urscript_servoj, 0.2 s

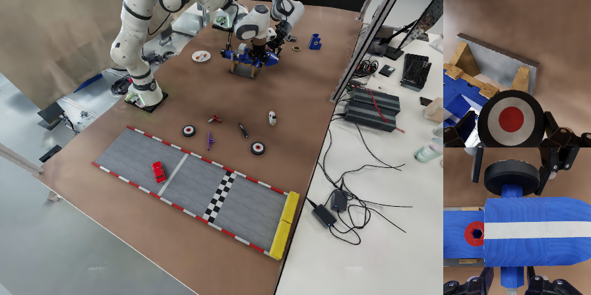R joints 25 33 20 -104 1 145 -54, 483 -28 114, -1 25 -97, 100 7 0, 46. L joints -7 37 -24 -109 -54 131 -90, 474 84 106, -31 -73 -62, 87 5 -49, 87. Camera 846 -1128 869, -28 48 -83, 87 49 -2
servoj([0.4292, 0.5816, 0.3438, -1.8141, 0.0214, 2.5257, -0.9468]) # right
rq_move(120) # right
servoj([-0.1269, 0.6465, -0.4205, -1.9011, -0.9511, 2.2812, -1.5634]) # left
rq_move(2) # left

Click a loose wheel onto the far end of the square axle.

servoj([0.4215, 0.5763, 0.3441, -1.8225, 0.0240, 2.5271, -0.9536]) # right
rq_move(121) # right
servoj([-0.1200, 0.6434, -0.4225, -1.9077, -0.9492, 2.2839, -1.5632]) # left
rq_move(0) # left
